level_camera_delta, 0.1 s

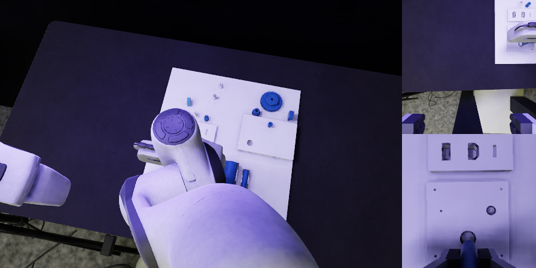R -44 740 178, 0 100 1, 98 0 -21, 15. L -291 493 87, 1 100 -2, 98 -1 -21, 78. Camera 807, 0 94 33, 100 0 0

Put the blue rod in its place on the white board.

R499502499499500500485 L500500500500500500501
